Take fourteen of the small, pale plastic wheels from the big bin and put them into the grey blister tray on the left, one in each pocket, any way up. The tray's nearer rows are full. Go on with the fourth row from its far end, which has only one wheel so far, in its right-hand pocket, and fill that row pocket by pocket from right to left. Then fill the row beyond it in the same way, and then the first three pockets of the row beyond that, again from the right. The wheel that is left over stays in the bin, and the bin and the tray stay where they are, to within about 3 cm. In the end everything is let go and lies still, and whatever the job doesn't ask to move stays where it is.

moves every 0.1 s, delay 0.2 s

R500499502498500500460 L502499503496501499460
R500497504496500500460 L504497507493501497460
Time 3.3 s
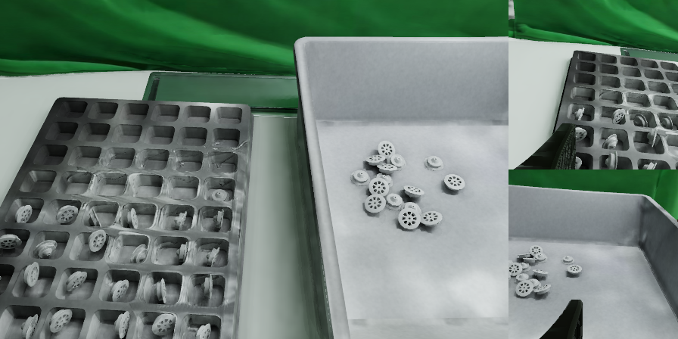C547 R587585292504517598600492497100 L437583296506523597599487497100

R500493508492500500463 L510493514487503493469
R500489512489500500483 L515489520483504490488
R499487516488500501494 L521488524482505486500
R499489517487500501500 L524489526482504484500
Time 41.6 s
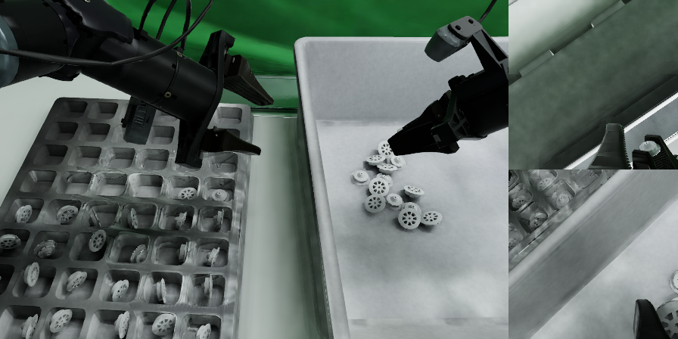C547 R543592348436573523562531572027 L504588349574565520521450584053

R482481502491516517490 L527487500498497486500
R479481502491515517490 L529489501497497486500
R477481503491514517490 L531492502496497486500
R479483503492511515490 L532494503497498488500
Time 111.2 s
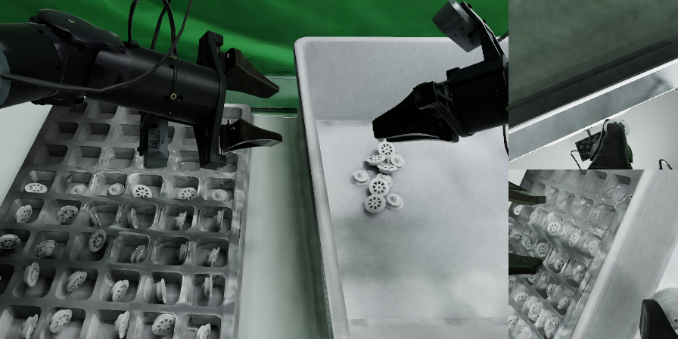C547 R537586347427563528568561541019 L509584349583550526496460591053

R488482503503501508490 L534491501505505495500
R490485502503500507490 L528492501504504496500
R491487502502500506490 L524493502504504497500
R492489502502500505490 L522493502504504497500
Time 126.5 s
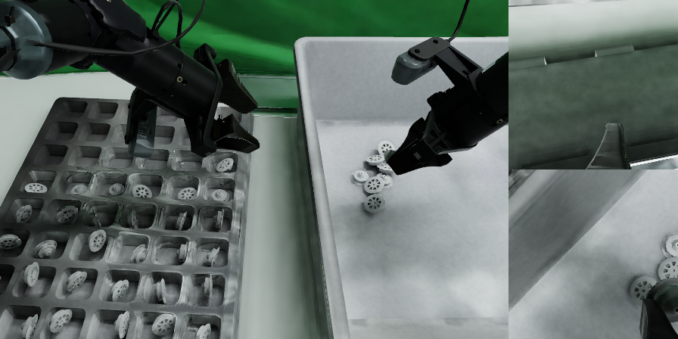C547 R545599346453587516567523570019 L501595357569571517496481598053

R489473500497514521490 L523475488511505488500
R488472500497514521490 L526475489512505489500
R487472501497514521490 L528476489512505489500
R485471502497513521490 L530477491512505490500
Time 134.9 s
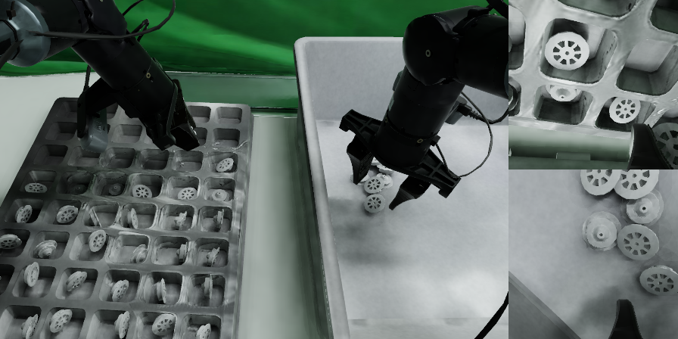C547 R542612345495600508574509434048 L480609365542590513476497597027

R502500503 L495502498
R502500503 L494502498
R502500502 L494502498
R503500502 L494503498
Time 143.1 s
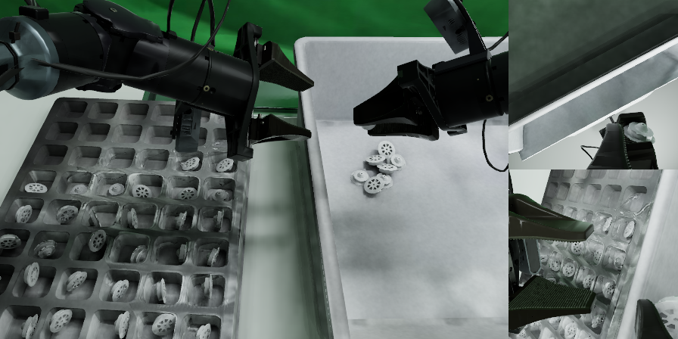C547 R532584349423557528564571529025 L518583350586548519507453588053

R493492504506499502490 L519492500505504497500
R493494503505499502490 L518493500504504497500
R493494503504500502490 L517494500504503498500
R494495503504500501490 L515494499503503498500
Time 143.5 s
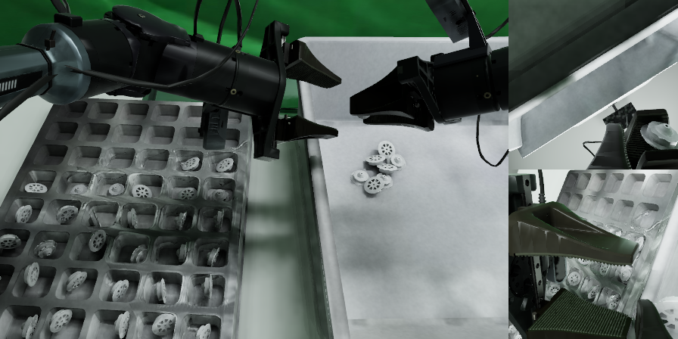C547 R531582350421553531562570536025 L524582351588544518508448585053

R494496503503500501490 L514493499503503498500
R496497503 L513493500503503498500
R496497503 L513494500503503498500
R497497503 L512494499502503499500
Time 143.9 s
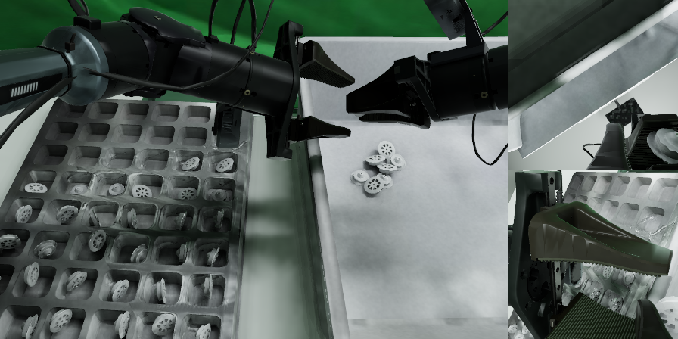C547 R530581350421552531561569539025 L528583351589543517509447584053

R497497503 L510494498502502499500
R497497503 L507494497
R497497503 L505494497
R497497503 L504494498
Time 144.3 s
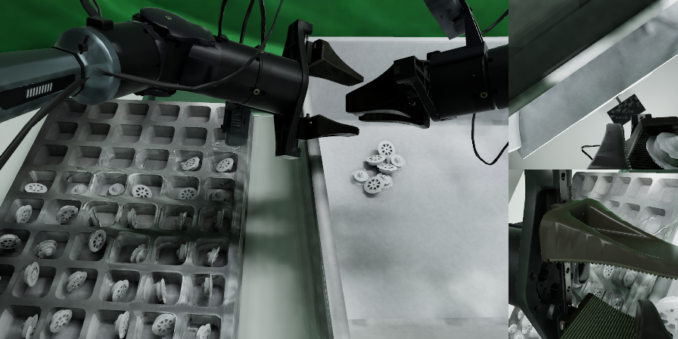C547 R530581350420552531561569539025 L530583352589542516510446583053

R498498503 L504495498
R498499502 L504494498
L504494498
L504494498
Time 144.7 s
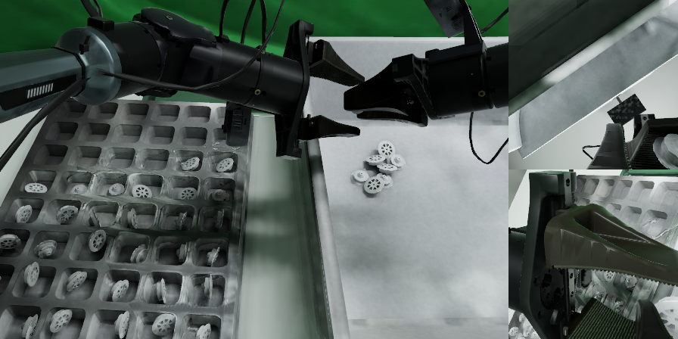C547 R529581351420551532560569539025 L530583352589542516510446583053

L504494498
L504494498
L504495498
L502496499
L501498499
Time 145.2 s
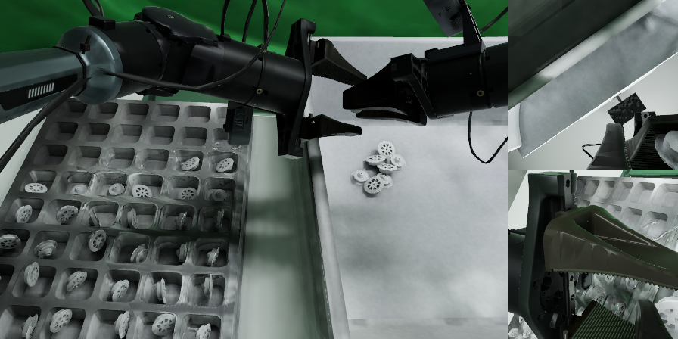C547 R529581351420551532560569540025 L531582351589542516511445583053

hold
hold
R500500500500500500508 L501498500500501500460
L501498500500501500460
L501498500500501500468
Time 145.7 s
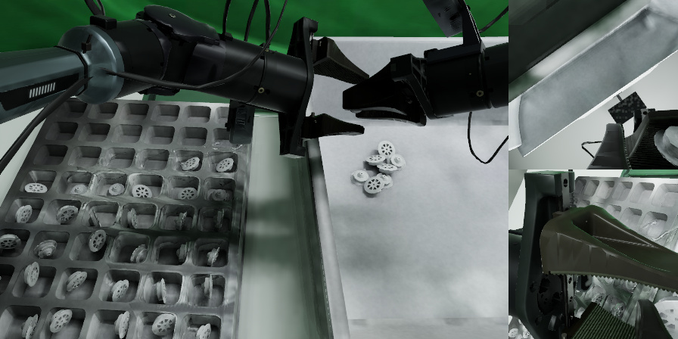C547 R529581351420551532560569540025 L531582351590541516511445583046

L501501498499501500482
L501501498499501500482
L501501498499501500482
L501501498
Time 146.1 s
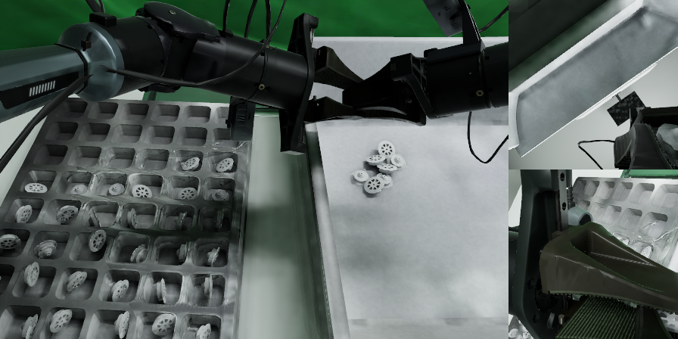C547 R529581351420551533560569540025 L531581352590541517510444582026

L501501498
L501501498
L501501498
L501500498
L500501498
L501500497
L501500497
L500501497
R500500499500500500523 L500500498
R501500499500500500523 L500500497
R510498499500502499512 L490497496499499501490
R518497499499504499500 L480494496499497501490
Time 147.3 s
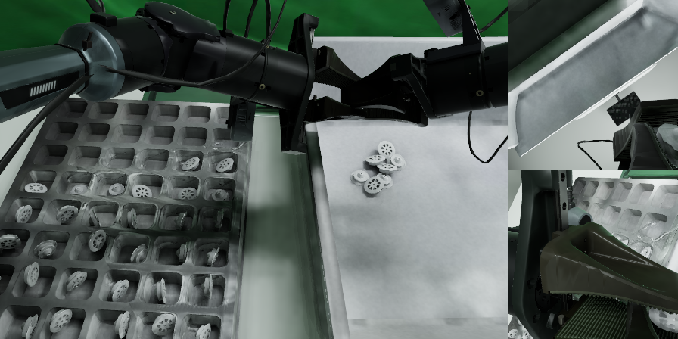C547 R529581351420551533560569540041 L531581352590541517510445583026

R524502502497505495500 L466494497497495503490
R528505507495505491500 L456494500495494505490
R528508510494504489500 L453496502494493506490
R524510511493503488500 L453501503492493508490
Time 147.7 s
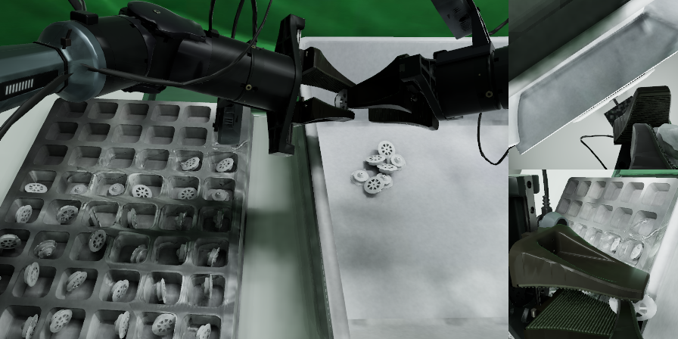C547 R533582352423554534563569536047 L526580351588543518508447585026

R521515510492502487500 L454504503491493509490
R518516509492502487500 L456506503491493509490
R517517510492503486500 L456509504491492510490
R516517510492503485500 L456512506490492510490
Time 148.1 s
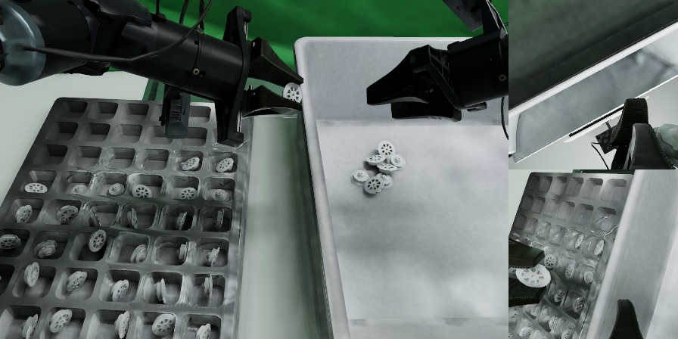C547 R540585356431565532573562529047 L512581353583552522505455589026

R513515508493503487500 L462511505491493509490
R512515507494503486500 L462510507491492510490
R513517508494504485500 L461511509490491511490
R511514507495503487500 L467510507492492509490
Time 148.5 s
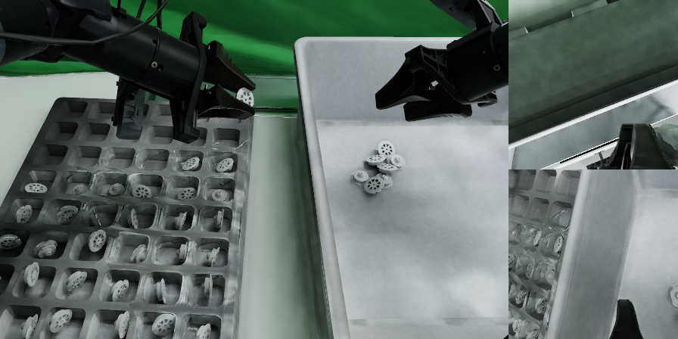C547 R545590360443577529582553522047 L499585356575562523500466594026

R511516508495504486500 L466515508491492510490
R512517509495505485500 L463520509490490511490
R510514507496505487500 L469517508491492509490
R510516507496506487500 L467519508490491510490
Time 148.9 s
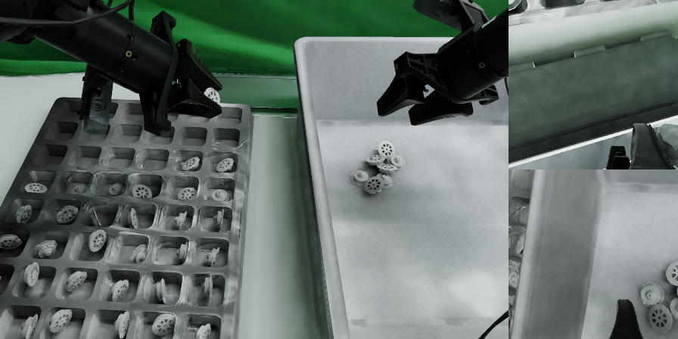C547 R547595362456586526590541517047 L489588359566572523495474596025

R510518508496506485500 L465522508490490510490
R509515507497505487500 L470519506491491509490
R510517507497506487500 L470522506491491509490
R509517507498506487500 L472524506491492509490
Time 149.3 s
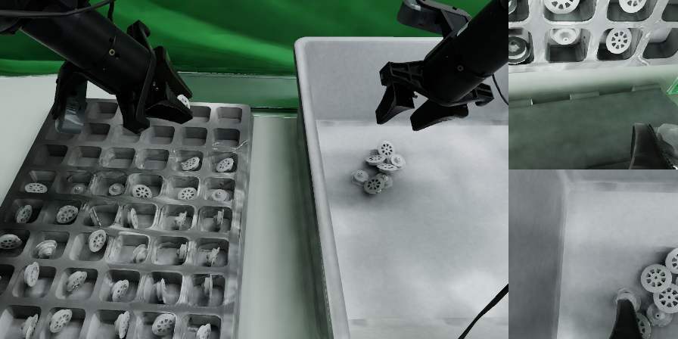C547 R549600365470592524595529510047 L479593362556580522487482598025

R508516507498506487500 L472524506491492509490
R508511505499504490500 L479518503493494506490
R506510504499503493500 L484516502494496505490
R505509504499503494500 L487515501495497504490
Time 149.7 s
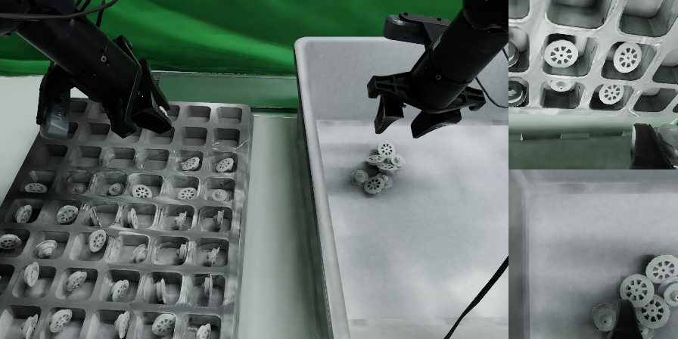C547 R551606367483596523599517504047 L472600364546587519480490597025

R505509504499503494500 L488516501495497504490
R505508503499503494500 L489515500495497504490
R504506502500502495500 L489512500496497504490
R504503502500501496500 L491508500497498503490
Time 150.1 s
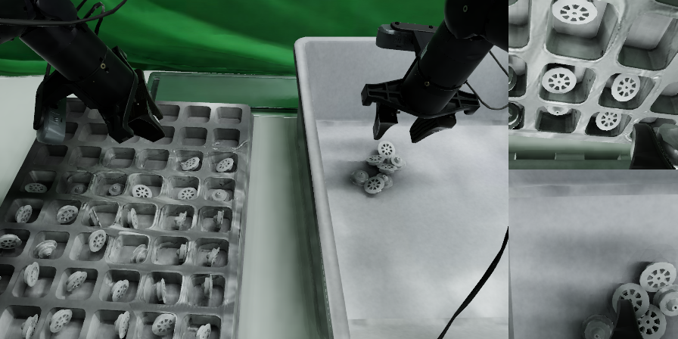C547 R551610368489597522599511501047 L469605365543589516477494597025

R504503502500501497500 L493508500498499502490
R504505503 L494509499498499501490
R503506502 L494510499497499501490
R503506503499501498500 L493510499497499501490
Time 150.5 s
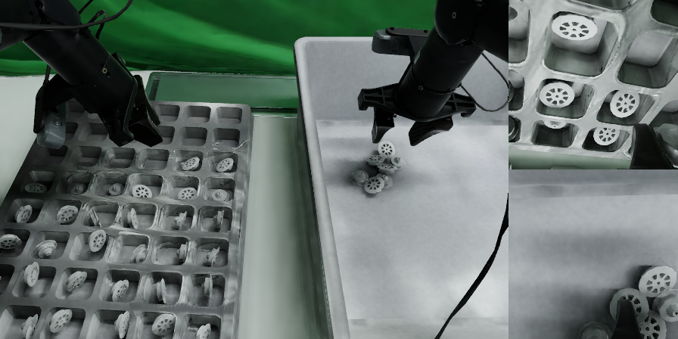C547 R551612369492597521600508501047 L468607365540590514476495597025

R503503503 L494508499
R503501502 L494504499
R504499501 L495502499
R504498501 L495502499
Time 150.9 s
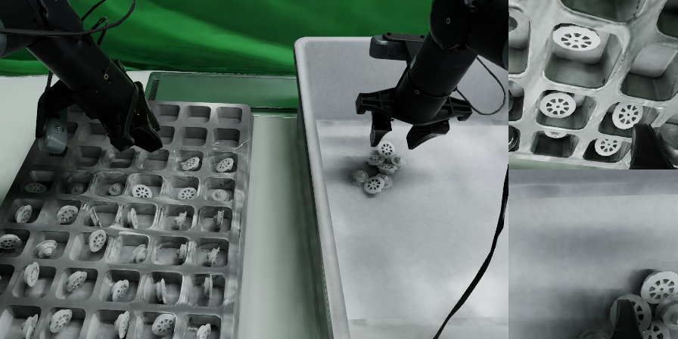C547 R551614369492598520600508500047 L467610365540591513475497597025

R504498500 L495502499
R503498500 L495502499
R504499500 L495502499
R504499500 L495502499
R504499500 L495502499
R504499500 L497501499
R504498500
R503499500
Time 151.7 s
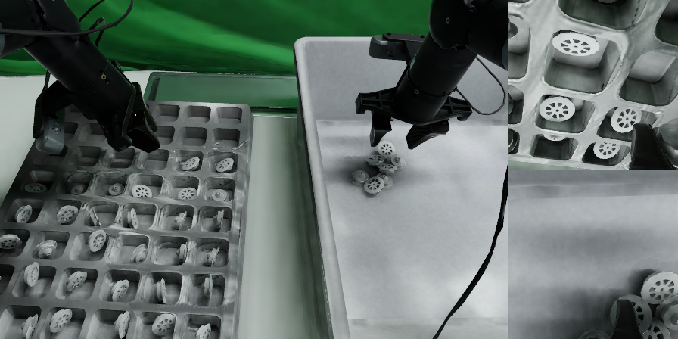C547 R551614369492598520600508500047 L466610365540591512475498597025

R502499500
hold
hold
hold
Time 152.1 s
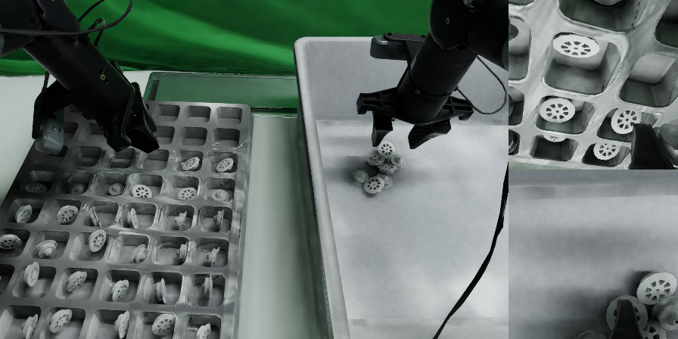C547 R552614369493598520600507500047 L466610365540591512475498597025

R501498500
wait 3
R499504502500500500492 L500506500
R499510504499499500492 L500510500
R499513504 L500513500
R499514503 L500513500
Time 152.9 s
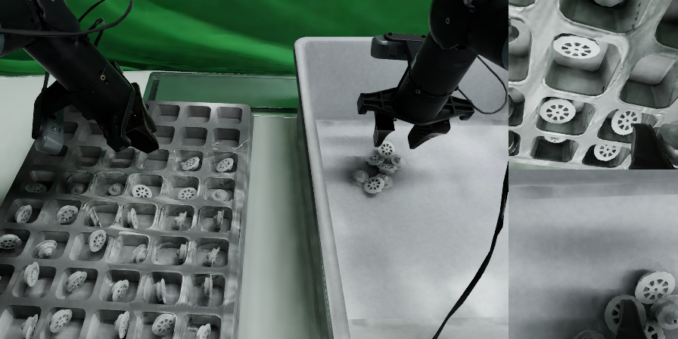C547 R552614369494598520600507500042 L466611365540591512475498597025

R498512503499500499500 L500512502
R498510504 L500510502
R498510504499500500500 L501510502
R498510503 L501509502
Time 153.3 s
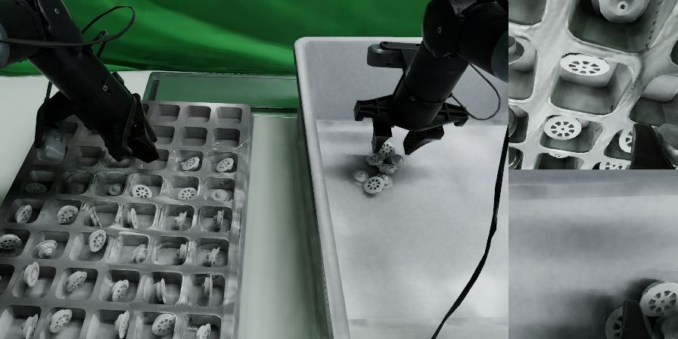C547 R552618370494598518600506500040 L466614364539592510475500597025

R499509503 L501507503
R499506501 L502505503
R499503501 L502503503
R498502501 L502502502
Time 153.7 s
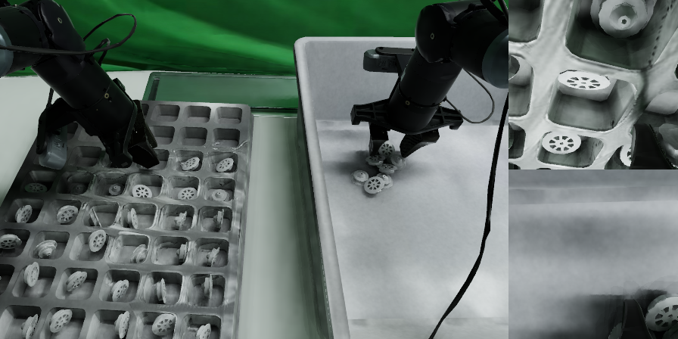C547 R552620371495598517600505500040 L465617364538592510475500597025

R498501501 L502501502
R499502501 L502501502
R499502500 L502501502
R499502500 L502501502
R499502500 L502500502
R499502500 L502500502
R499502500 L502500502
R499502500 L502500502
R499502500 L502500502
R499502500 L502500502
R499502500 L501500502
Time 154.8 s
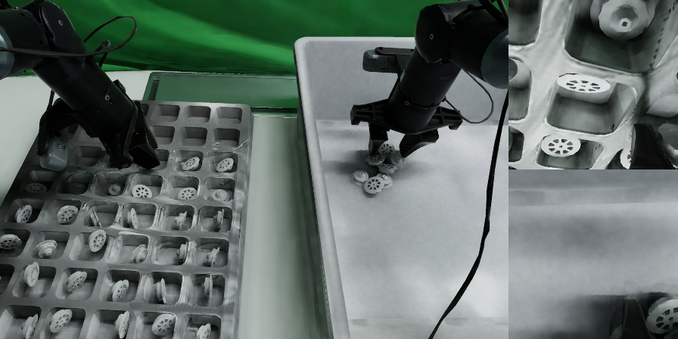C547 R552620371495598518600505500040 L466617364539592510475500597025

R499502500
hold
hold
hold
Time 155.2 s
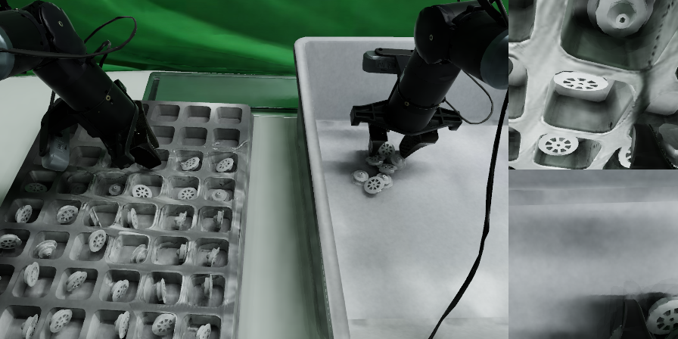C547 R552621371495598517600505500040 L466617364539591511475499597025

R499501501500500500467 L500500500500500500514
R499501501500500500467 L500500500500500500511
R499501501500500500482 L500500500500500500508
R499501500500500500482
R499501500500500500482
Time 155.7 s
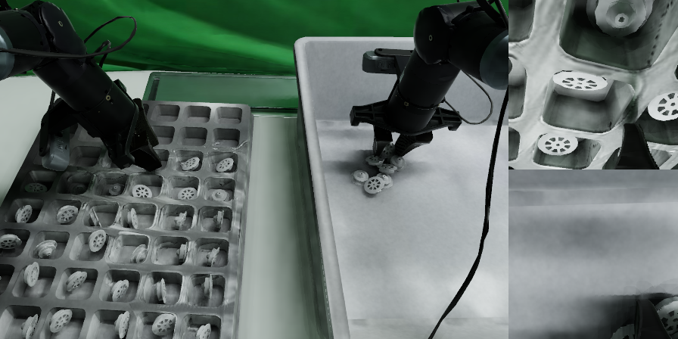C547 R552621371495598517600505500026 L466617364539591511475499597036

hold
hold
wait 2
R499490497501499502490 L502490500503501499518
R499480495502498503490 L503480499505501498518
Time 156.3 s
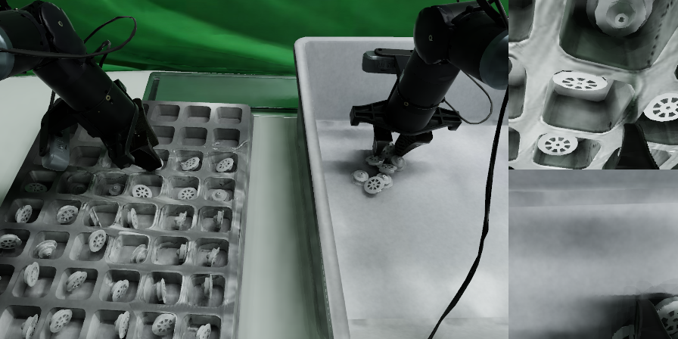C547 R552621371495598517600505500026 L466617364539591511475499597036

R497467490503496510490 L513464496509504494509
R494456487504493517490 L522449495514507491500
R493453486506491521490 L532448492515510488500
R493455485506491522490 L539452490515511486500
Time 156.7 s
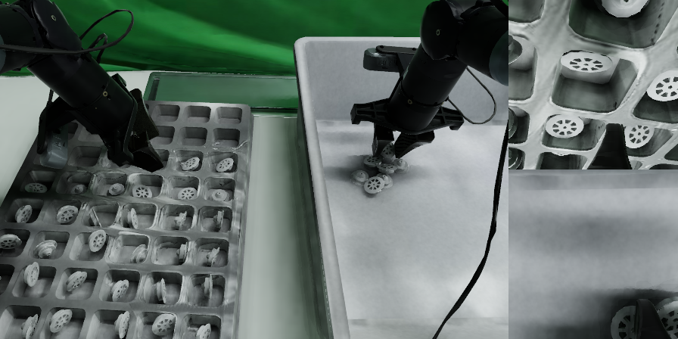C547 R550617368489598517599511502026 L468612363543589514477495597053

R491460484507491522490 L545460486514512485500
R489463483507492523490 L548464485514513485500
R488466483508493521490 L547468485514512486500
R488468484509494520490 L545471486513511487500
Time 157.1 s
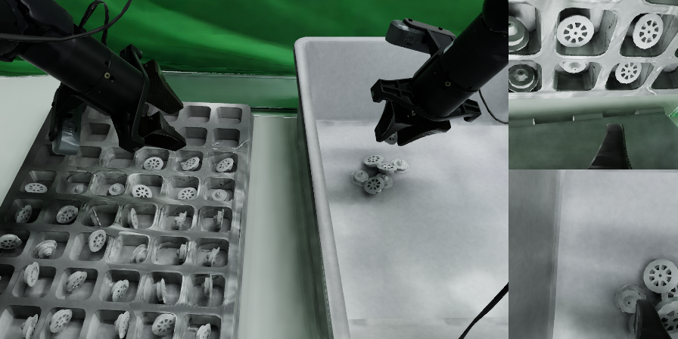C547 R547605363464591518593535512026 L479599360558578521486484598053

R491473488508496516490 L536476489511509490500
R491474489509497515490 L535477489510508491500
R490473488510498515490 L538477489511508490500
R490474488509498514490 L536478489510508491500
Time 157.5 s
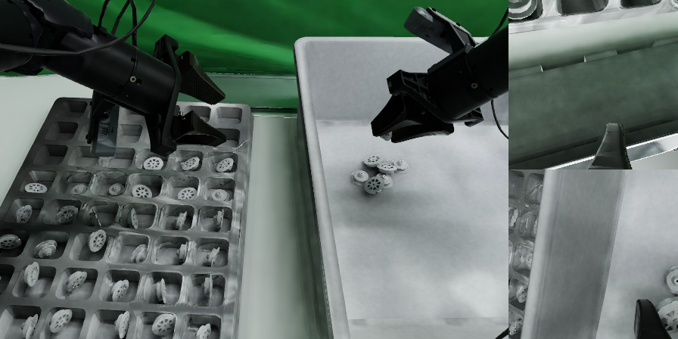C547 R542597357444580521583552520026 L492592356571567523494474596053

R488472489510498514490 L539479490510508490500
R486471489511498514490 L541479490511508490500
R486472489512498514490 L541480490511508491500
R485475493511498511490 L543483491510508491500
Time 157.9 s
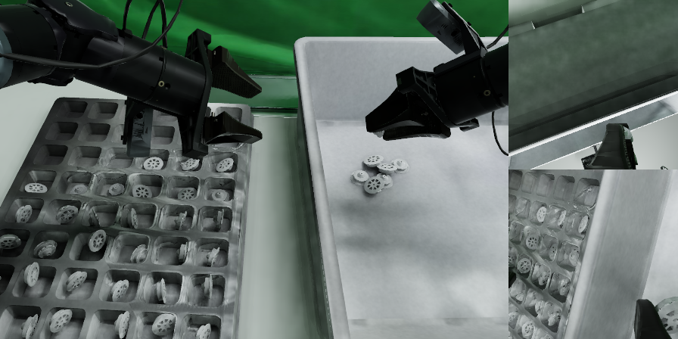C547 R538591353432569525573563526026 L504587353579557523499465594053

R486478496510499509490 L542486494509507492500
R487481498509499507490 L539489496508507493500
R490484497507499505490 L530491498506505495500
R492486498506498504490 L525492499505504496500
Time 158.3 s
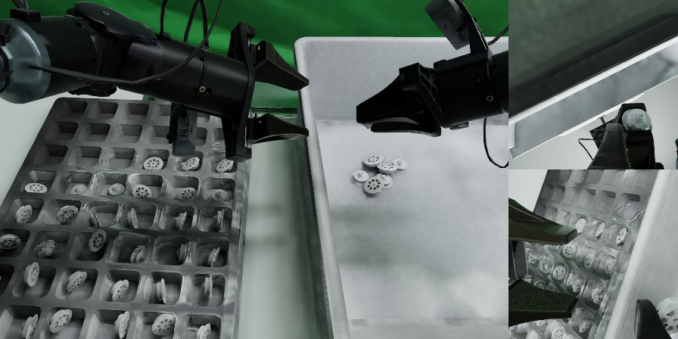C547 R533585351424558530565569533026 L517583350586547521502455589053

R493488499505499503490 L523494500504504497500
R494489500505499503490 L521495501504504497500
R495491500504499502490 L518495500503503498500
R496492500504499502490 L516495500503503498500
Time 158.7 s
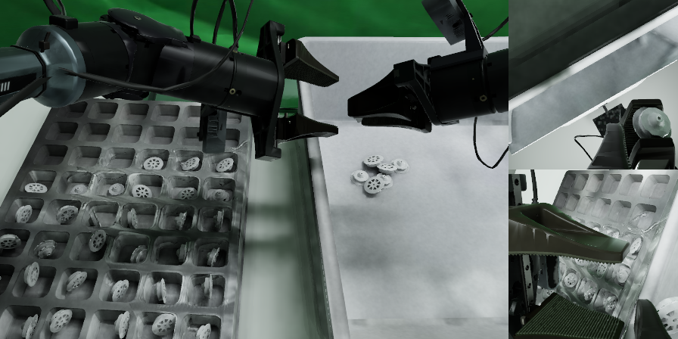C547 R531583351422553532562569536026 L524582351588543520504451587053

R497493499503499501490 L513495500503502498500
R498493500 L512495500502502498500
R500494500 L512496500502502499500
R500494500 L513496500502503499500
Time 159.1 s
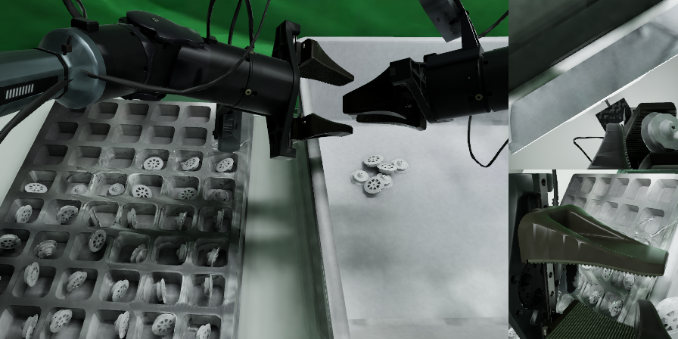C547 R529582351421552532561570538026 L528582351589541519505450586053

R500494500 L512496500502503499500
R500494500 L508496499
R500494500 L506496497
R500494500 L505496497
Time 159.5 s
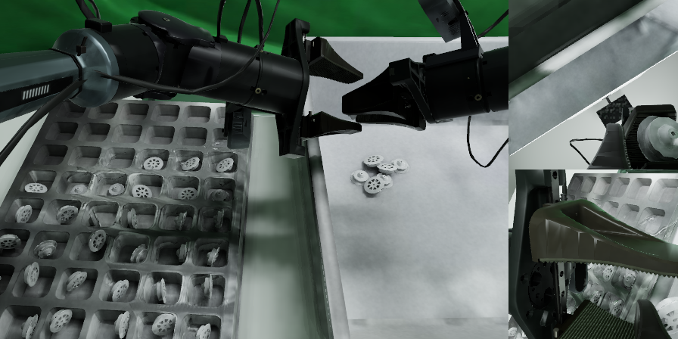C547 R529582351421552532561570538026 L530582352590540519505448585053

R500494500 L505496496
R500495500 L505497496
R500495500 L505497496
R501497500 L504497497
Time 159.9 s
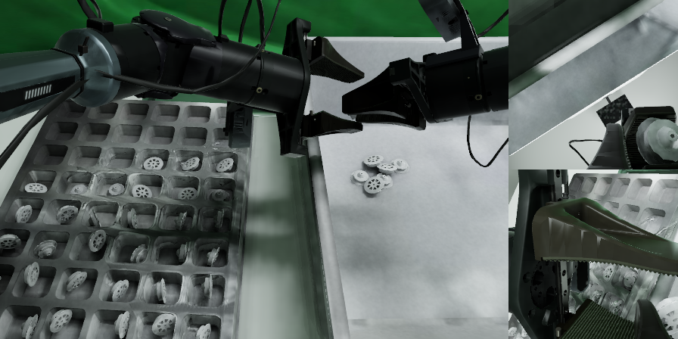C547 R529582351421552532561569539026 L531582352590540519505448585053

R501498500 L504497497
L504497497
L504497497
L504497497
L504497496
L503498497
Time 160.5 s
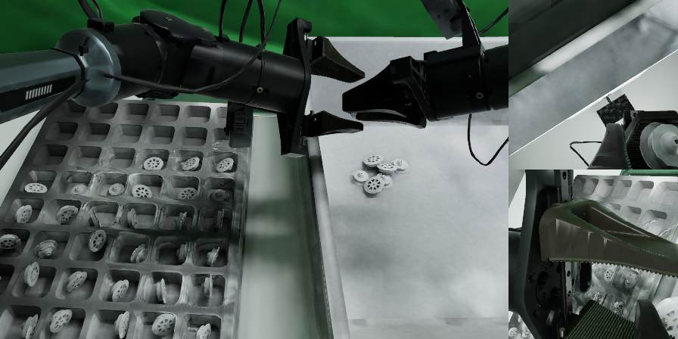C547 R529581351420551532561569540026 L531581352590540519505448585053

L502499497
L501499498
L501500498
L501500498
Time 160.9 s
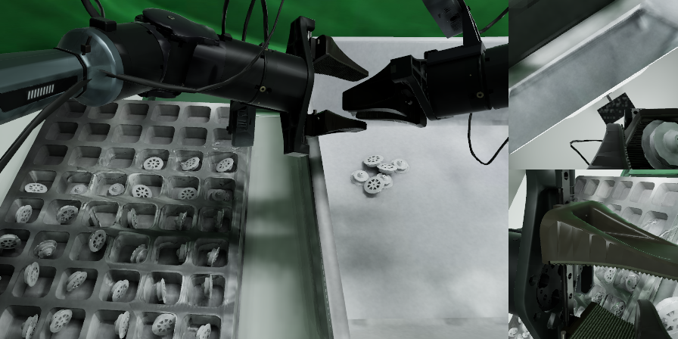C547 R529581351420551533560569540026 L532581352590540518506447585053

L501499498
L501499498
L501499498
L501500497
L501500497
L501500498
L500500498
hold
R500500500500500500508 L500500498500500500460
L499501497500500500460
L499501497500500500468
L499500499500500500482
L499500499500500500482
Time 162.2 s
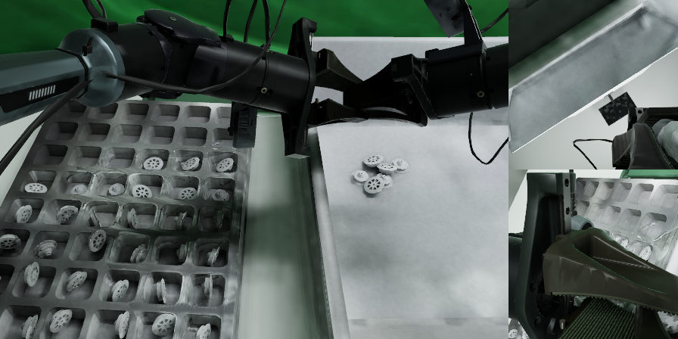C547 R529581351420551533561569540026 L532581351590540518506448585026

L499500499500500500482
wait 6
R500500500500500500522 L498499500
R501499500500500500522 L498499500
R509498500501501499512 L493496499500499500490
